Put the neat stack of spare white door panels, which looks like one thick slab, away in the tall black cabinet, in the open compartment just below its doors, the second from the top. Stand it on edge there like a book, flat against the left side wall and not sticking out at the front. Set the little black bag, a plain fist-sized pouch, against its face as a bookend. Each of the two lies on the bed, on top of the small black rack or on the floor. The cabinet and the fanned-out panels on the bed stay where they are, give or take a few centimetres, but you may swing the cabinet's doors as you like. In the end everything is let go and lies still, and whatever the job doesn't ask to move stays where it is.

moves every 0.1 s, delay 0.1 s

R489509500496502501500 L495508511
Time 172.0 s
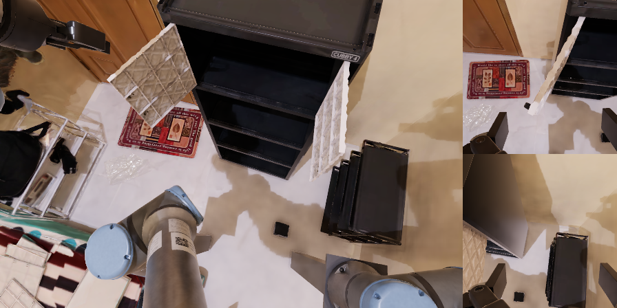C570 R600588305510588546598499482087 L424587336509588547598500481088

R478518500492504502500 L489516522
R463531500486507504500 L481528536
R457537499484508505500 L478533542
R451543499482509506500 L475538549
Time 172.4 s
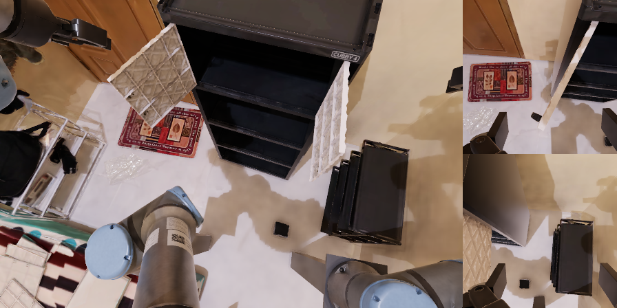C570 R592596305509593536597500476087 L420593345509588547598500481088

R450544499482508505500 L475539551
R457547500485507504500 L476541548
R464549501488505503500 L479542544
R471543503494503502500 L490544526
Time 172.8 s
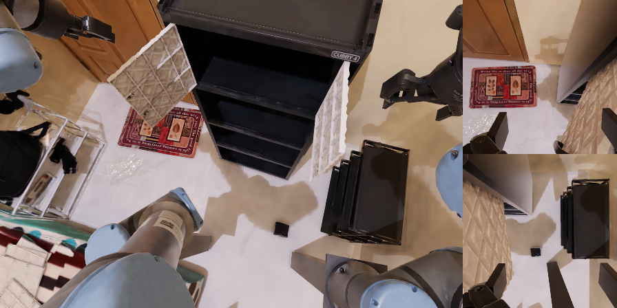C570 R575612305505599515594500467087 L411607363509588547598500481088

R472535504 L499545511
R467520506501501500500 L513536491
R462511507502502499500 L520525483
R457503511503503499500 L530511475
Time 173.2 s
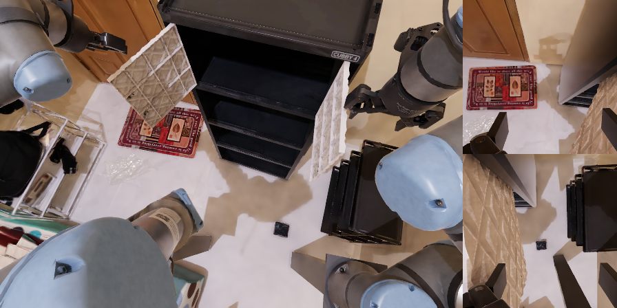C570 R563623307504599512594500465087 L412622366509588547598500481088

R456502514503503498500 L533505473
R458500522503504498500 L539501474
R460499526503504498500 L541501476
R466499533504504499500 L545500483
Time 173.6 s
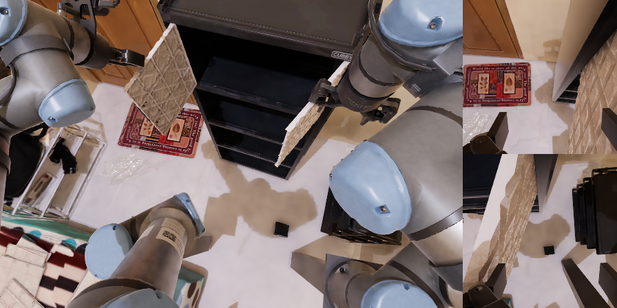C570 R548624313507599515592499461087 L424624357509588547598500481088

R468499535504503499500 L545500487
R475500540504503499500 L547500495
R479500541503504498500 L547500499
R487500540503504499500 L548500507
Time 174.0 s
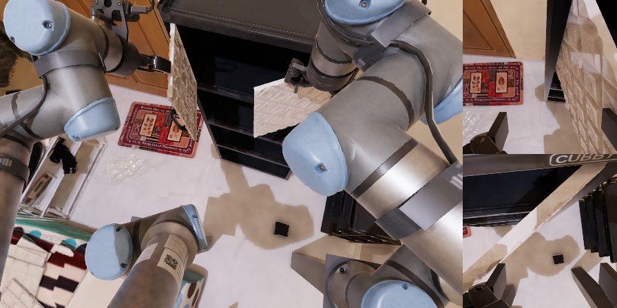C570 R537624326509598519590500457087 L441624352509588547598500481088

R491499537503503499500 L546499511
R496499531503502499500 L543499518
R498499527502502499500 L540499522
R500500515 L534500525
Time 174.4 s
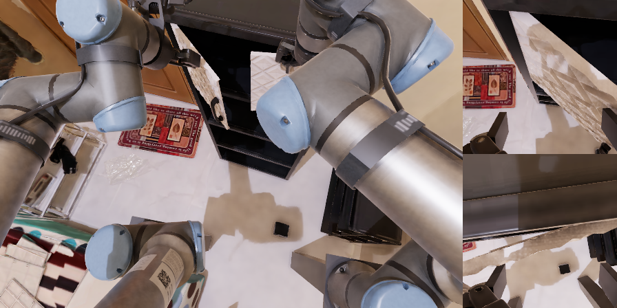C570 R535624339512597522589500454087 L457624356509588547598500481088

R500500507 L529500524
L521499522
L517499520
L509499513
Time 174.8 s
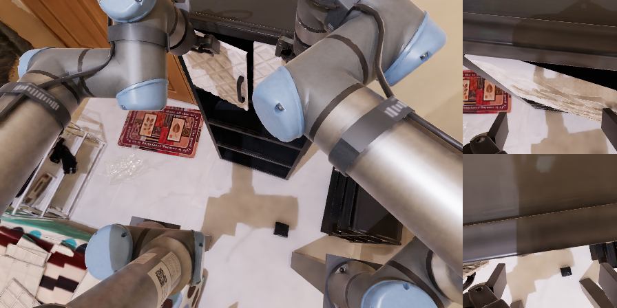C570 R535624342512597523588500453087 L468624364509588547598500481088

L504500506
hold
hold
hold
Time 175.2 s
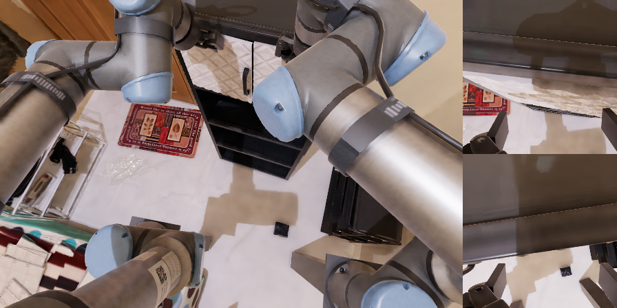C570 R535624342512597522588500453087 L469624366509588547598500481088

R499509493501501498500 L490500501504500498500
R498519487501503497500 L480501502508501496500
R498532478502505495500 L468503503513501494500
R497536475502506495500 L464503505515501494500
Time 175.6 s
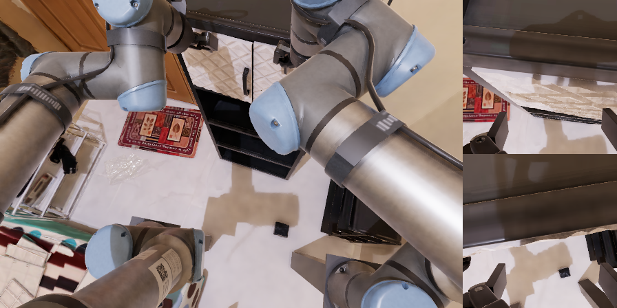C570 R534628339515596523587498451087 L465624367512584552598498480088

R497543472502506494500 L458503508517501493500
R496547472502507495500 L456503509518502493500
R497552475502508494500 L454503511520502492500
R497555477502508494500 L453504511520501492500
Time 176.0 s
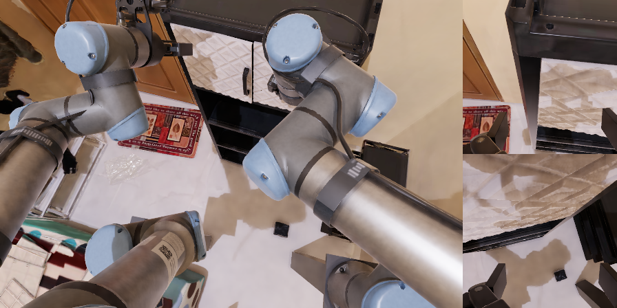C570 R532644329523594524582494444087 L450625371520570569597494478088

R498558480501508493500 L453504512520501492500
R498560481500509494500 L454505513520501493500
R498561482500509494500 L457506516520501493500
R499562483500509494500 L459507518519501493500
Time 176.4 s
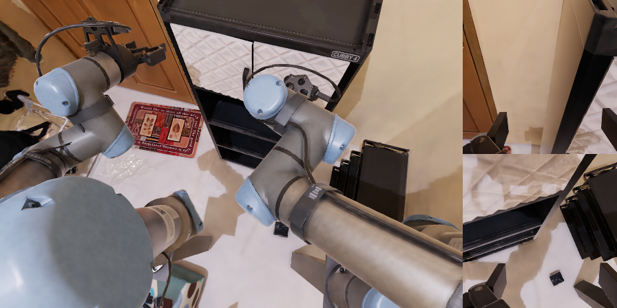C570 R531665322533592522575488435087 L433626376527547584596490474088

R499563483500509493500 L462509514518501493500
R499564484500510493500 L463510508518500494500
R499565484500510494500 L466514497517500495500
R500566484501509494500 L467517489516500495500
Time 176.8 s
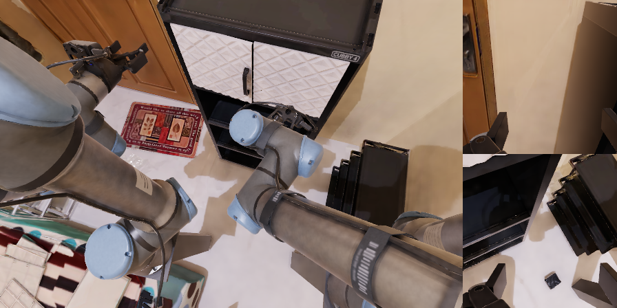C570 R530688316543589517566482427087 L419629380531524592595489471088

R500566484501509494500 L470521476515500496500
R500566484501509493500 L471524468513499496500
R500566484501510494500 L471528457510500497500
R499566484501510494500 L471530451507502498500
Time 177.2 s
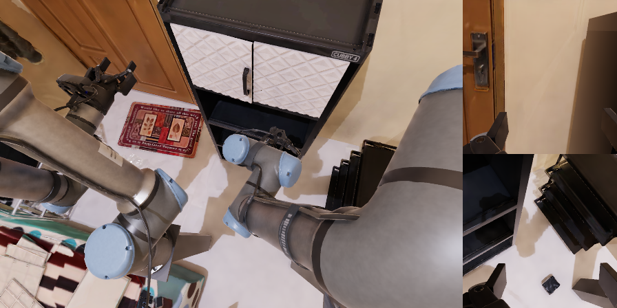C570 R530712311551585513555479419087 L408637372531505595595489469088

R500566483501510495500 L469535438503506499500
R500566483501509494500 L468538430501508499500
R500567482502509495500 L466542427497508501500
R500567483502509494500 L467543432495506503500
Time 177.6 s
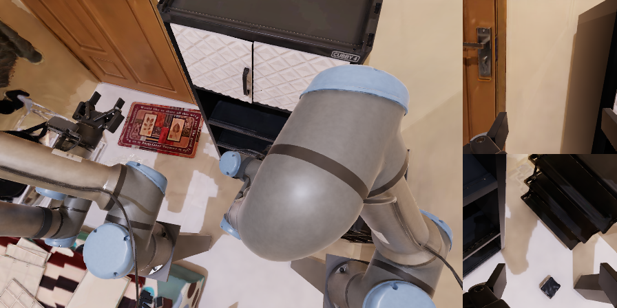C570 R529736305558581507544476413087 L396649349538500593592489462088

R500567482502509495500 L466547438489504505500
R501567482502509495500 L467548440487503506500
R501568481503509495500 L467550442484502507500
R502568482503509495500 L467550443483502508500
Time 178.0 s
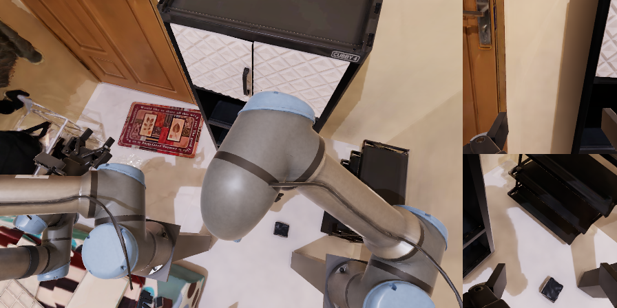C570 R529761299564577502532476408087 L383667327542515589591490459088

R501568482503509495500 L467551444482501509500
R502567481503509496500 L466551444481501510500
R502567480503509496500 L466551444480500510500
R503567480503509495500 L466550444479500510500
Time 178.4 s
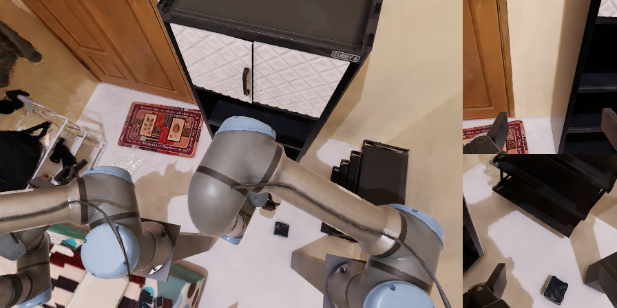C570 R529785292568573498520478404087 L371685307540539583591492459088

R502567481503509495500 L467550444479500510500
R503567481504509496500 L466550443479500510500
R504567480504509496500 L466550443479500509500
R504567480504508496500 L465549443479499509500
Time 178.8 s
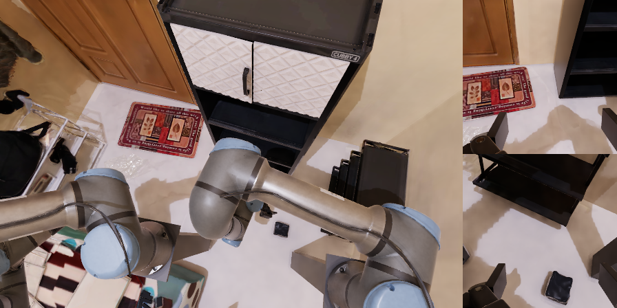C570 R529810285572569493508482402087 L358704286534564569592493461088

R503567479504508496500 L466548444479500510500
R504566479504508497500 L466548444480500510500
R504565480504509497500 L466547444480500509500
R505564480504508497500 L466547444480499509500
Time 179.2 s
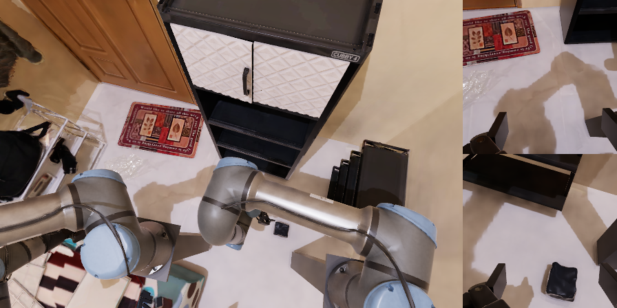C570 R530834278574567489497487401087 L345721266524584550593496463088

R505563480504508497500 L467545445479500509500
R505562480504508497500 L467545446480500509500
R504559481504508497500 L468543447480500508500
R505557481505507498500 L469542449481499508500
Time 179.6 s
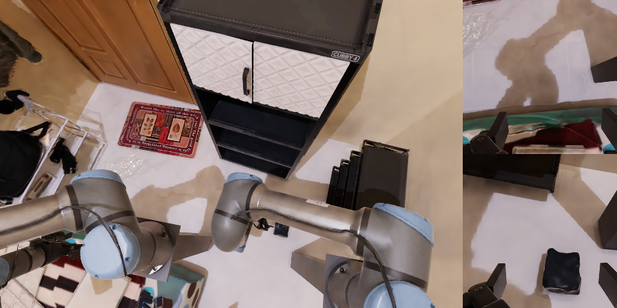C570 R531857271575565485487492401087 L332738246513596527593497464088

R505552482504506498500 L471538453482499508500
R505549483504506499500 L473535456484500507500
R504540486503506499500 L478529463486500506500
R505534487503505499500 L481525468488500505500
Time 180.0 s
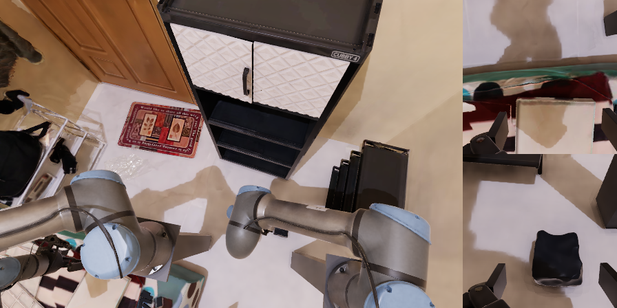C570 R532876265574564482479498402087 L321751230503600505594499465088

R503519493502503499500 L489514483493500503500
R502508496 L495506493497500501500
hold
hold
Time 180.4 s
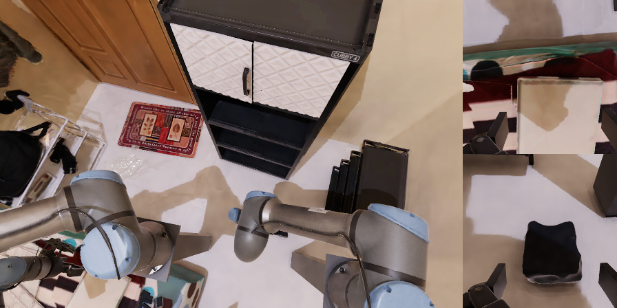C570 R533883262574564481475500403087 L317756224499600497594500465088

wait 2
R506506498 L495510486
R512514496 L490519472498499500500
R517520494 L484529455
R519520494 L482532450497499500500
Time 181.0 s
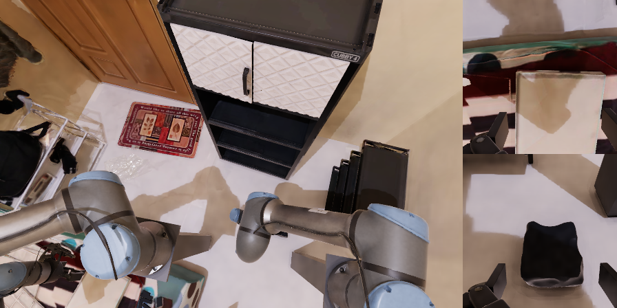C570 R535886261574564481475500403087 L315761217499600496594500466088

R517520495 L480536443497499500500
R515520496 L480537442496499500500
R511519497 L481539439496499500500
R510516497 L480539439496499501500
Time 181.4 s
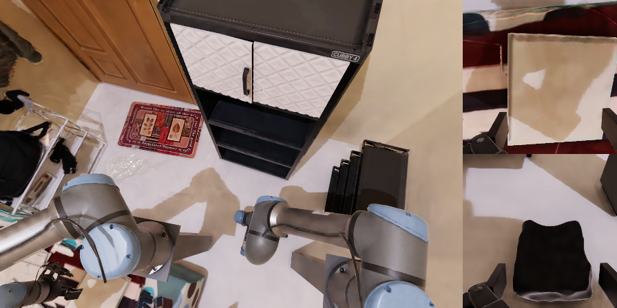C570 R540893260574564481475500403087 L307773197498600491594499467088

R508514498 L481539439496499501500
R508512498 L481539439496499501500
R505507499 L482539440496499501500
R504503499 L482538440496499502500
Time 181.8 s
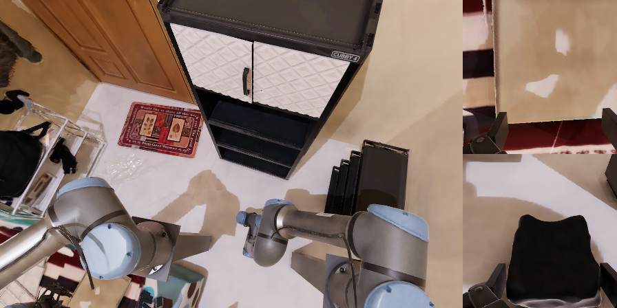C570 R543898259574564481475500403087 L299788175497599486595498468088

R502500500500500500460 L483536444496499502500
R501500500500500500460 L485534445496499502500
R501500500500500500460 L487530453496499502500
R500500500500500500460 L490526458497499502500
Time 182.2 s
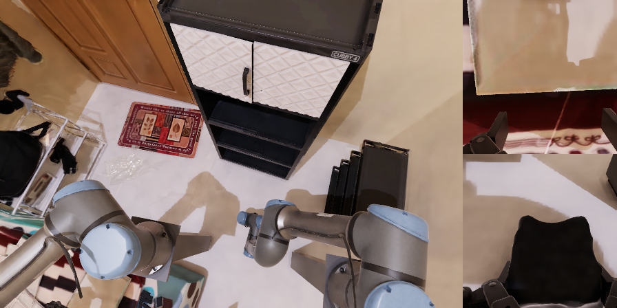C570 R544899259574564481475500403071 L292800155494598481595500470088

R500500500500500500460 L494516477
R500500501500500500460 L498507490
R500500501500500500460
hold
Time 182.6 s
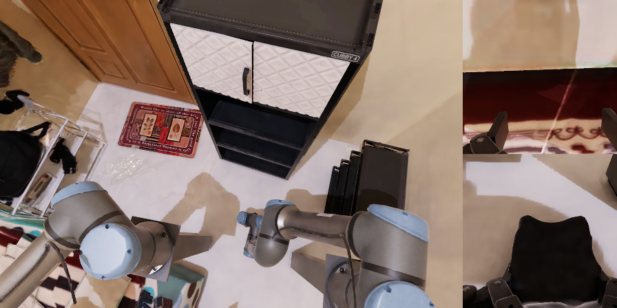C570 R543899259574564481475500403068 L290806146493597479596500471088

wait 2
R500493500 L500511500
R500486500 L500522500
R500478504497496501490 L500530502
R499477508495493503490 L501530505
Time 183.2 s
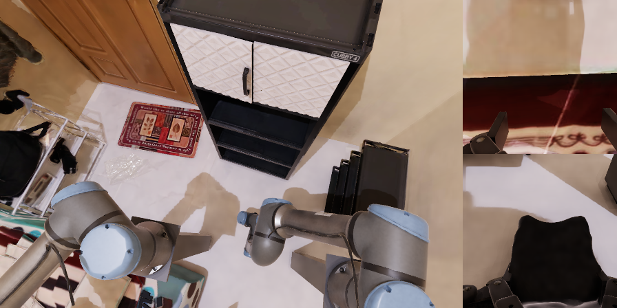C570 R544896259574564481476500403067 L290810147493597479596500471088

R501471513493488505490 L503524510
R501467514493487506490 L504517514
R501461516491485507490 L506507517500501500500
R501459516491485508490 L507503519500502500500
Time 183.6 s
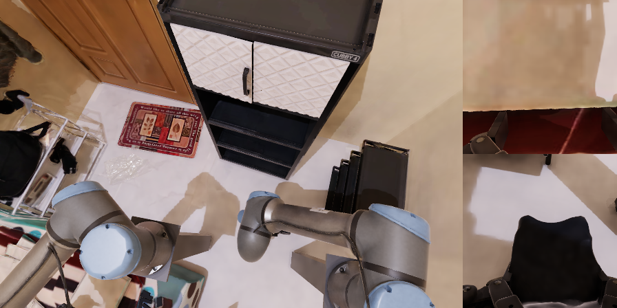C570 R544885263572568486490491401067 L291818150493598479595500470088

R502455517491484509490 L508499522500503500500
R502453517491483509490 L506498524499504500500
R502451517491483509490 L508498528499505500500
R502451517491483509490 L509498529499506500500
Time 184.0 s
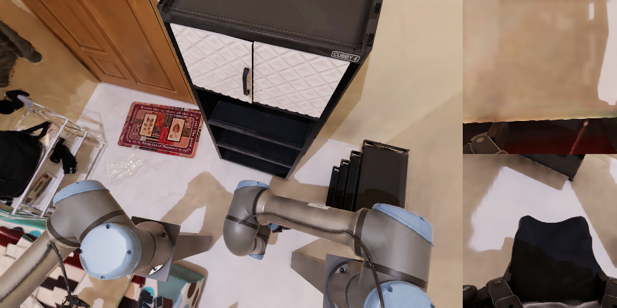C570 R545869269567574493512479403067 L295819159493598479594500467088

R502449517491483510490 L509498531500506500500
R502449517491483510490 L509498531500505500500
R503448516491483510490 L509498531500505500500
R503448516492483509490 L509498530500505500500
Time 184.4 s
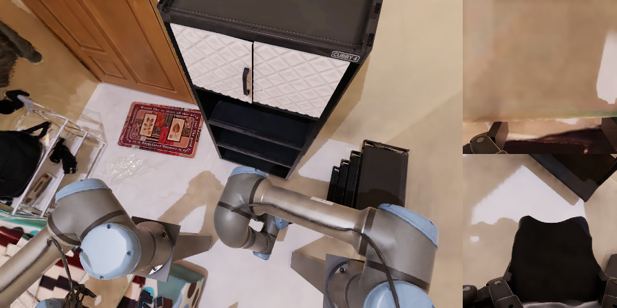C570 R546851275558582497535472411067 L299819171492598480592500460088

R503447516492482510490 L507498527500505501500
R503447516492482510490 L506499524500504501500
R503447515492482510490 L505498518500503501500
R503446514492482510490 L504499513500503500500
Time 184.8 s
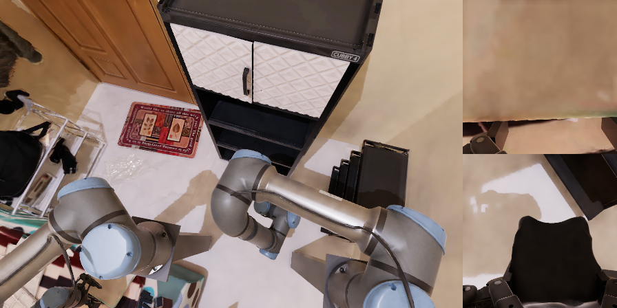C570 R548831281547588501558470424067 L302819181490598480589500455088

R503446514493482510490 L500494504
R503446513493483511490 L497490497
R503447513494483511490 L496475494
R504446512494482511490 L497465495
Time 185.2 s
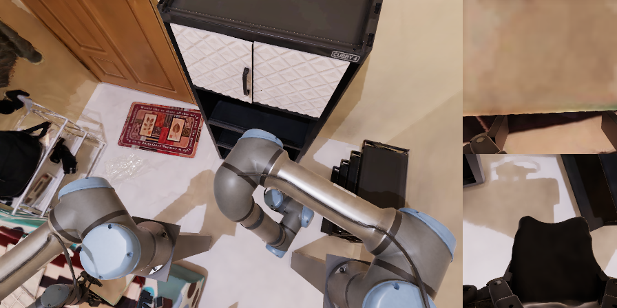C570 R549812286535594502577473442067 L303817183490598481588500453088

R504446512494482511490 L503467510497496505500
R504445512494482511490 L508478523495492509500
R504446511495482511490 L516486538494488513500
R505446510496481511490 L516487540494487515500
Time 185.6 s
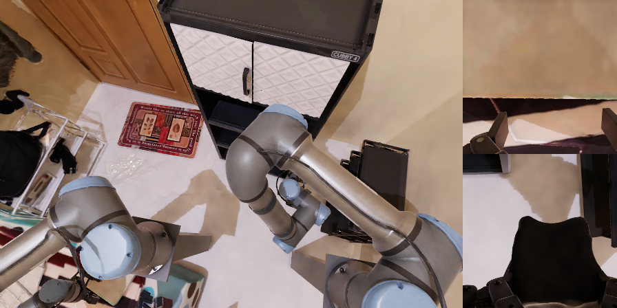C570 R551792290521598501591481463067 L305807188484596477591505459088

R506447508497482512490 L519488544494486517500
R506447508497482513490 L520489544493487518500
R507448506498482513490 L522490544494487519492
R507449506499482513490 L523490545494487520492
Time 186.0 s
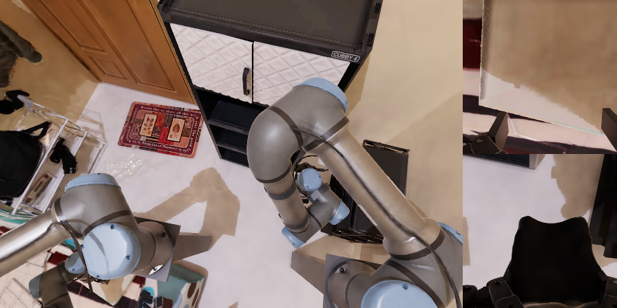C570 R553773293505600500599495486067 L312804204469589466594522473087

R509451503500482514490 L524490544495487520489
R510453502501482514490 L527491545495488520500
R512456497503482515490 L528491542496489521493
R513459495505483516490 L529491542496490522500
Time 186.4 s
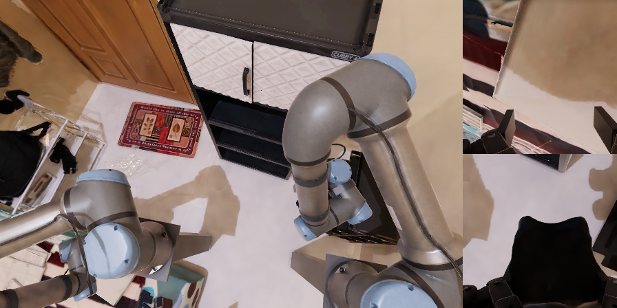C570 R557756294488599500599512509067 L321800219454576455588545486076

R514463491506484517490 L531491539497491523493
R515466490507485516490 L532491537497492523500
R514469487508486515490 L533495532498493524493
R513470486509487515490 L531499529499494525500
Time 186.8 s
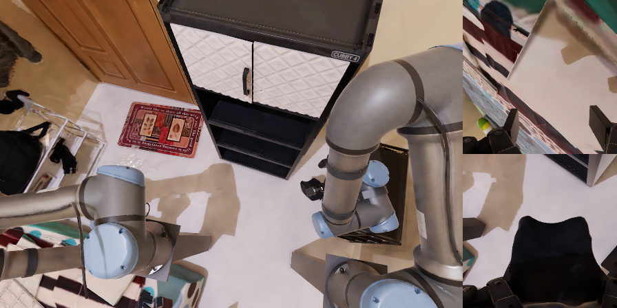C570 R562743291468595504591529530067 L332797233439559446573568493069

R510474486508489513490 L527510521499494526500
R509476486508490511490 L522518515499495527500
R505486491504494506490 L517526507498493527500
R502493496502498502490 L513528503498493528500
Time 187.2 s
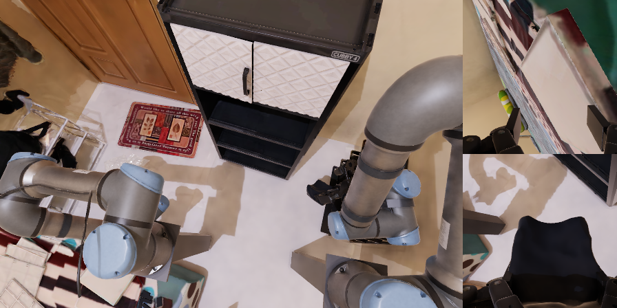C570 R566734286453588508580539546067 L342801241428536441547588496065

L508528498498490527500
L507528496499490527500
L503524496500488524500
L502521496500487521500
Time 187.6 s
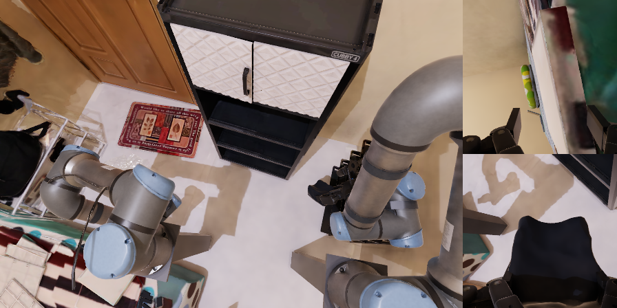C570 R566733286453588508580539547067 L345811240427510432514599499065

L500511498500491512500
L501505499500496505500
hold
hold
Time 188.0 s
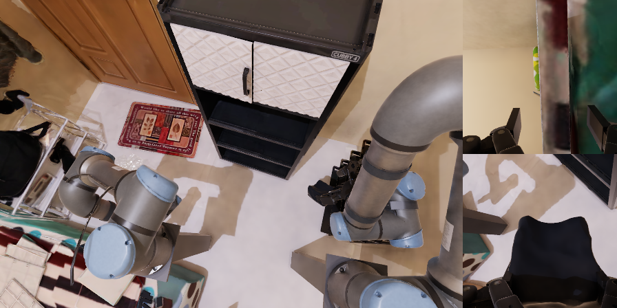C570 R566733286453588508580539546067 L345815240433500425500600500065

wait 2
L492501494500501500490
L484502489500502501490
L481502482500502501490
L483502481
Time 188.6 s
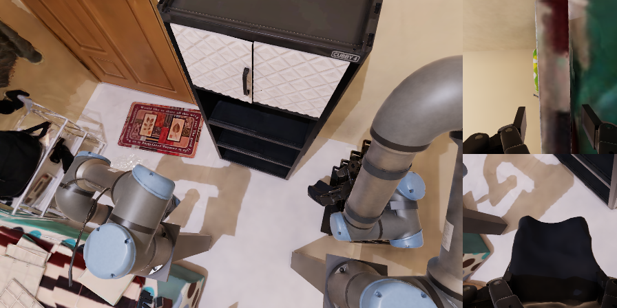C570 R566733286453588508580539546067 L342816237432500427499600500055

L486501481
L489500483
L491499486
L493500487
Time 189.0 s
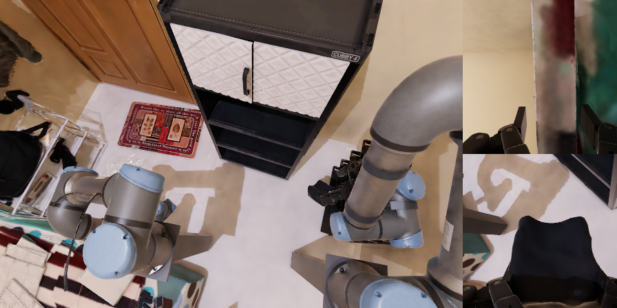C570 R566733286453588508580539546067 L336816231432499427499600500055

L496500493500500500460
L499500497500500500460
L500499500500500500460
L500499499500500500463
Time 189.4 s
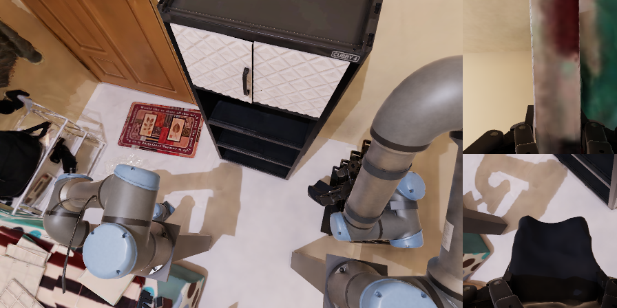C570 R566733286453588508580539546067 L335816229432500427499600500035

L500500499500500500467
L499500500500500500467
L499500500500500500467
hold
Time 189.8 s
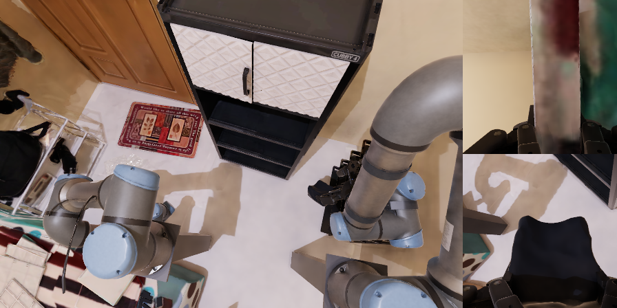C570 R566733286453588508580539546067 L335816229431500427499600500033

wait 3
L499496500
L499492500
L500484500
L499479500
L499484500
L498493500
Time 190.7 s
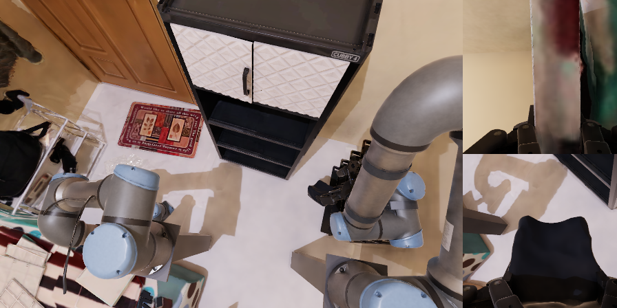C570 R566733286453588508580539546067 L335811229431500427500600500033

hold
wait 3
L504493508502501500490
L508488515504503498490
L515479526506507496490
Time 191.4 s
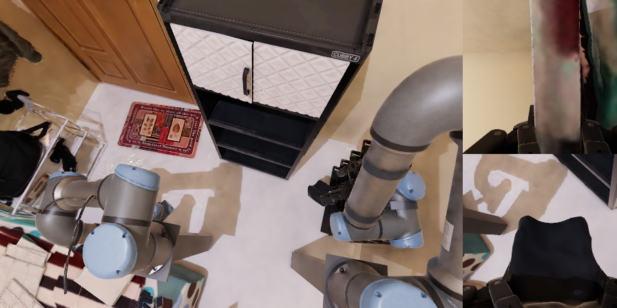C570 R566733286453588508580539546067 L336809230431501428500600501033

L518475530507509495490
L524472538508512493490
L526472540509512492490
L528474542510514490490
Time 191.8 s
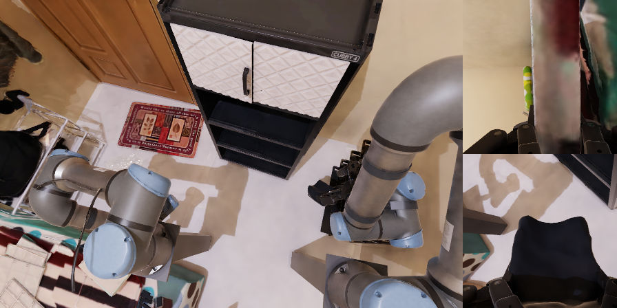C570 R566733286453588508580539546067 L343800241423513437508599510033

L528475541510514490490
L530477540510515490490
L530478540510515490490
L531478539510515490490
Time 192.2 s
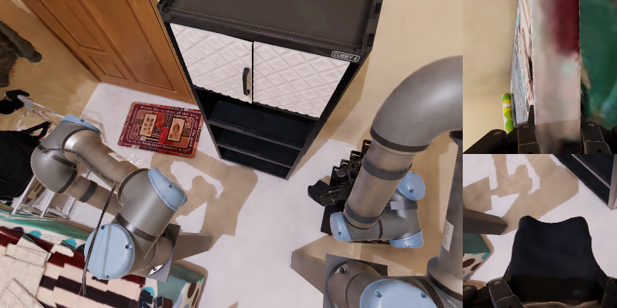C570 R566733286453588508580539546067 L354792256416530455524595519033

L532479540510515490490
L534479540510515490490
L536479540510515490490
L538478538511515490490
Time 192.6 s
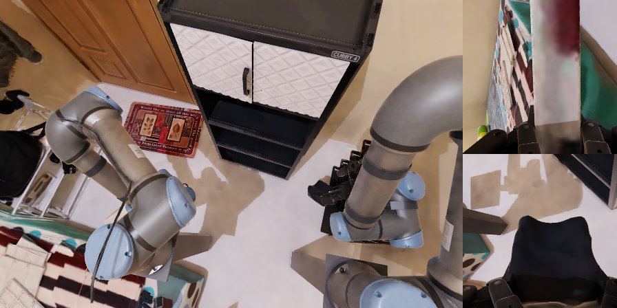C570 R566733286453588508580539546067 L366784271414546476540588525033

L540479537511515491490
L543479535512516491490
L544479535512516491490
L546478533512516491490
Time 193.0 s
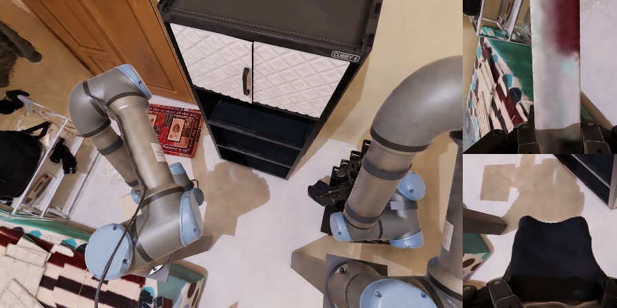C570 R566733286453588508580539546067 L381777284418558500555579527033

L546479533513515492490
L548479530514516493490
L549479528514516493490
L550479525515516493490
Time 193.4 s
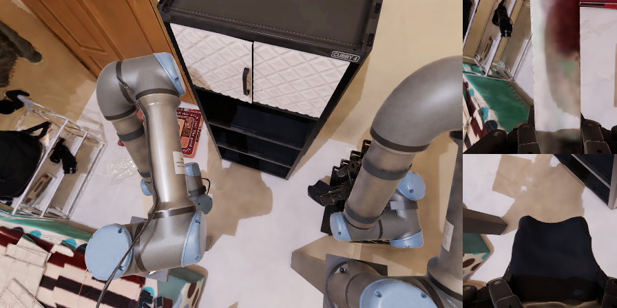C570 R566733286453588508580539546067 L398770295427564526569568527033

L549480525515516494490
L549480521516516494490
L549479520517516495490
L549479516518516495490
